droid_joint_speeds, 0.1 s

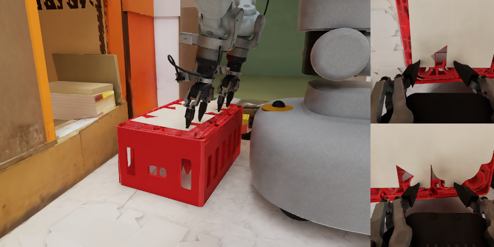R joints 13 59 -91 118 142 25 67, 286 -86 222, 20 -5 -98, -23 -97 0, 78. L joints -11 -45 84 -115 -125 12 -59, 339 126 223, 20 -3 -98, -22 -98 -1, 75. Camera 147 835 447, 28 -91 -30, -96 -29 0

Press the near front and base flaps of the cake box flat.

[0.49, -0.32, 0.16, 0.46, 0.19, -0.14, 0.30, 0.16, -0.42, 0.18, -0.22, -0.32, -0.40, 0.21, -0.31, 0.12]
